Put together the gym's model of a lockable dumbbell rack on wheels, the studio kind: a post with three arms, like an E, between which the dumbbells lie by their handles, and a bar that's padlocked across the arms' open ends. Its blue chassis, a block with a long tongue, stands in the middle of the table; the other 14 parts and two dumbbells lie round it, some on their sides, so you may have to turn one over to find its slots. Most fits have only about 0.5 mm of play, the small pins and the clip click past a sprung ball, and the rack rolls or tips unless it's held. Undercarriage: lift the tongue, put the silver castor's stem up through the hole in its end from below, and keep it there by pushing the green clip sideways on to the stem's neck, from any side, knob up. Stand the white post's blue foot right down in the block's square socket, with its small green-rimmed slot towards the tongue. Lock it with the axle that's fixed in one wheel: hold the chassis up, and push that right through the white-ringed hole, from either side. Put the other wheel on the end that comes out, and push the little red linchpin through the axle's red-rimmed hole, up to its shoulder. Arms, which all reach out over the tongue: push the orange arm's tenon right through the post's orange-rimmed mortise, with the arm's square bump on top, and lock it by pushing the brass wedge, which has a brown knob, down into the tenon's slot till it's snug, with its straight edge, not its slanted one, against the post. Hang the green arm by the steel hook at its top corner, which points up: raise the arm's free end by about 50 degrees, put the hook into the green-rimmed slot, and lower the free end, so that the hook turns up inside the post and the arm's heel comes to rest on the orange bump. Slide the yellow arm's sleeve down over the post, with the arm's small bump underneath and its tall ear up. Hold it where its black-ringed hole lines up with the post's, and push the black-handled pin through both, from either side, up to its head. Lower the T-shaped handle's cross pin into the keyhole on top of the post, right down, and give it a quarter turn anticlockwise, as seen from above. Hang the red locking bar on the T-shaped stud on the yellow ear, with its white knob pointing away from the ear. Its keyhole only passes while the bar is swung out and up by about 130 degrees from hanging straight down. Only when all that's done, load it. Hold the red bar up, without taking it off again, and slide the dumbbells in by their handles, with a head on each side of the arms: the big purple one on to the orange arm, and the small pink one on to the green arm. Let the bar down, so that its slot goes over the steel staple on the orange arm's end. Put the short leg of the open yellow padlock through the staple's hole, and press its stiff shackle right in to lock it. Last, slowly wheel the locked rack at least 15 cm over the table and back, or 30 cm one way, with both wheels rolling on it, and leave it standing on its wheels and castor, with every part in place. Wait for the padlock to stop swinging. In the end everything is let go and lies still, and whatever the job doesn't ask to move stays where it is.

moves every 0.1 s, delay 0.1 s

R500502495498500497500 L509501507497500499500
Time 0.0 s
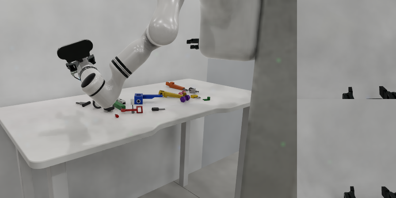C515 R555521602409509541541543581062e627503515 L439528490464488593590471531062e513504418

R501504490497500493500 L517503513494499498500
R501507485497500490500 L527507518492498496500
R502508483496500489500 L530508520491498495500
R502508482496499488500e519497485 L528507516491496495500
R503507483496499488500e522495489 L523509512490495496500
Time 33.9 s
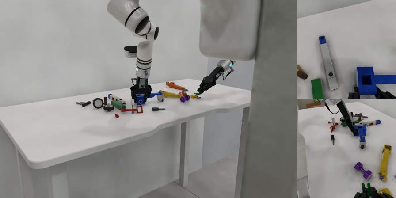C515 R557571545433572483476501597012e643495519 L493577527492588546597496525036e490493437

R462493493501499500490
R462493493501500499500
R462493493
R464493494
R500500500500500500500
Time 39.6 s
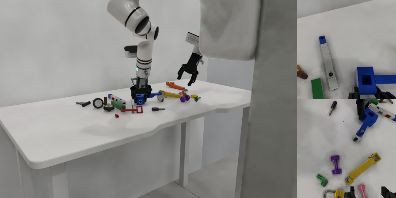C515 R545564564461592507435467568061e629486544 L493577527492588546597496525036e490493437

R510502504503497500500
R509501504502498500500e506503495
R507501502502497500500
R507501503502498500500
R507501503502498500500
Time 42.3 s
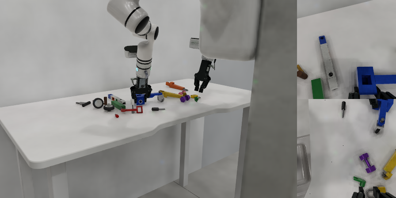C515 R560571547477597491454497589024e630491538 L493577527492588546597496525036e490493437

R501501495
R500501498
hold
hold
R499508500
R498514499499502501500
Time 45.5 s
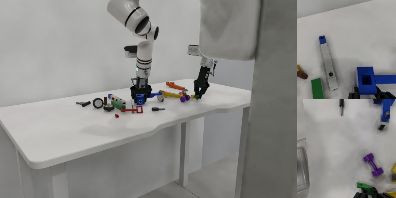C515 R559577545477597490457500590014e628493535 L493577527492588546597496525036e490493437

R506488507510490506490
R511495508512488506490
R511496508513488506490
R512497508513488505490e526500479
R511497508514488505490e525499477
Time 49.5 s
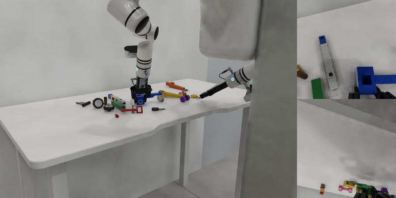C515 R562575541437553556442514420013e635491464 L493577527492588546597496525036e490493437

hold
hold
R500502501500500499490
R500506501499501498490
R499508501498501498490
R499507500
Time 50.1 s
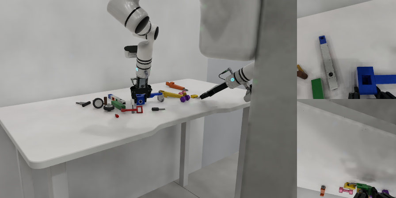C515 R562577542438555556441514420013e635491464 L493577527492588546597496525036e490493437

R500505499
R500505500e503502505
R499503501e504502505
hold
hold
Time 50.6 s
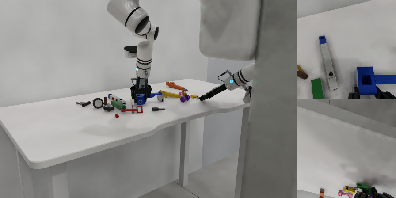C515 R562578542438555556441514420013e635492466 L493577527492588546597496525036e490493437

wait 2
R500500499
R500499500
R501499501500500500514
R501499501500500500514
R500499501500501500512
hold
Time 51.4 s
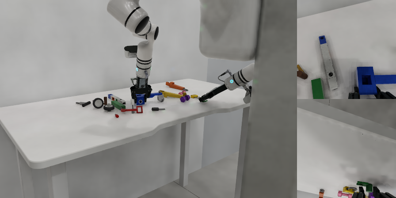C515 R562579542439556555441514420026e636492466 L493577527492588546597496525036e490493437

R498499501
R499499500
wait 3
R503497497
R507493493
R514489488
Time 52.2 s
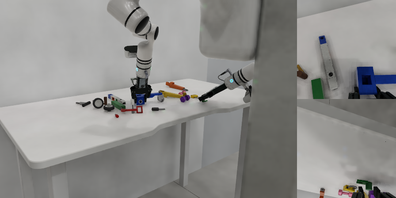C515 R563577541438556556441514421026e636491465 L493577527492588546597496525036e490493437

R518486484
R513492489
R506499496e508496501
Re506500504
hold
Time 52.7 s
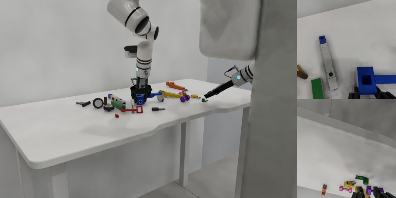C515 R568573537439556556441515421026e640486461 L493577527492588546597496525036e490493437

hold
hold
hold
hold
hold
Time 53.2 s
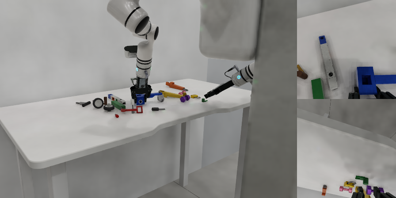C515 R568573537439556556441514421026e641486462 L493577527492588546597496525036e490493437

hold
R500500500499496499500
R500500501498492498500
R500498503498487496500
R499497504497484495500
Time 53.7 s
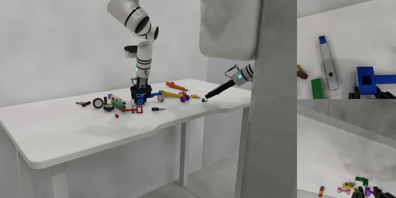C515 R568574537435559548449513415026e649485473 L493577527492588546597496525036e490493437

R499497505496482494500
R498497504496481495500
R498497504497480496500
R499497505497480496500
R500497505497481497500
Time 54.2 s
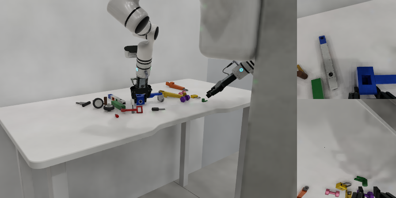C515 R568573538430567524476509403026e663480505 L493577527492588546597496525036e490493437

R499497505497481498500
R500498505496481498500
R500497505497480498500
R500498505498484499500
R499498504498489500500
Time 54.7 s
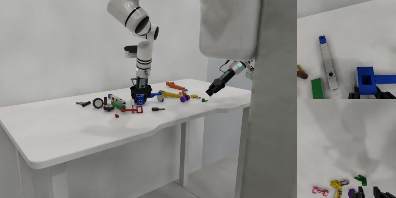C515 R569572540430571496508503400026e659469536 L493577527492588546597496525036e490493437

R499499501499494500500e488493516
Re494496508
hold
hold
hold
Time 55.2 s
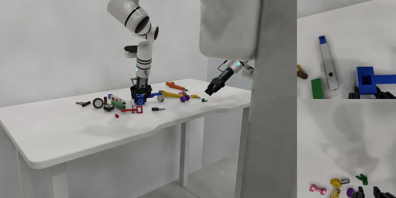C515 R569572541430571490516502401026e654467543 L493577527492588546597496525036e490493437

R494505498499501500500
R490509497499502501500
R488509495
R493506497
R494505499
R494505500
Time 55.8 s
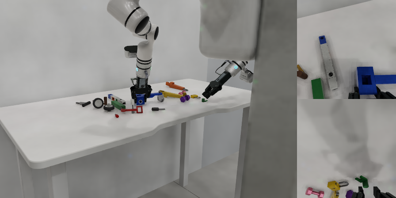C515 R565575539430570490514501401026e652471542 L493577527492588546597496525036e490493437

R494505499
R494506498
R495505498
R496504498
R496504499
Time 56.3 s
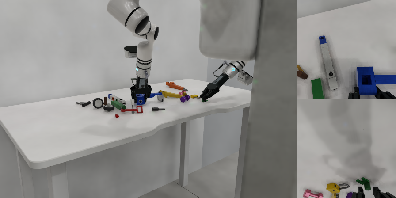C515 R563578539429570490514501401026e650473542 L493577527492588546597496525036e490493437

R497502499
R498501499
R500501499500501500474
R500500499500501500474
R499500499500500500485
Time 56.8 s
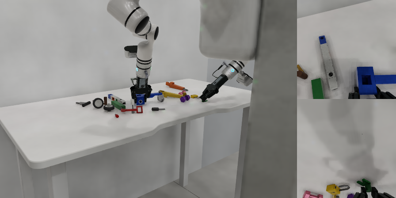C515 R562579539430570491513501401012e650474542 L493577527492588546597496525036e490493437

R499499499500500500489
R499500499500500500489
R500500499500500500489
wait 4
R500497500
R500494500
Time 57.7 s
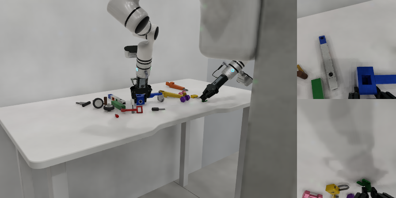C515 R562579539430570491514501401012e650474542 L493577527492588546597496525036e490493437

R499485500501499499490
R498477499
R492475490505496496490
R489477483508494492490
R483476477510491491490
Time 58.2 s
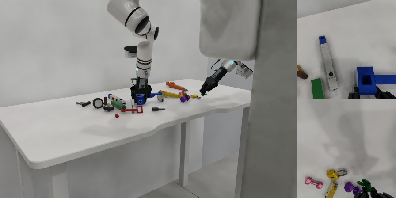C515 R559568535434575492519506402012e648467547 L493577527492588546597496525036e490493437

R482478477511490490490
R480478475510489490490
R480478474510488490490e456509516
R477482477508487491490e455512511
R475485478503490492490
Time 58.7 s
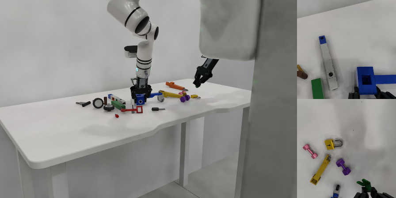C515 R550558523451587496539518410012e630464557 L493577527492588546597496525036e490493437

R468495490499489497490
R463504497495488501490e472490507
R471508506495493502490e485494503
R470508504492495503490
R469510504491492503490
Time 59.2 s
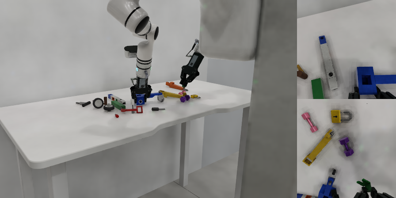C515 R536559521453587483553512416012e615463560 L493577527492588546597496525036e490493437

R467509507492493503490e465487501
R467508508493494503490e483512495
R472508504491497502490
R475507502490498502490
R481506500491500501490
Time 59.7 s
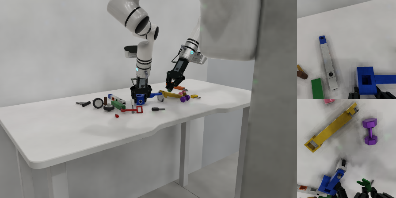C515 R521564523453580464566505425012e604465558 L493577527492588546597496525036e490493437

R487505500494500500490
R489504501496499501490
R491503501497498501490
R493503500497499500490
R492502500498499501490
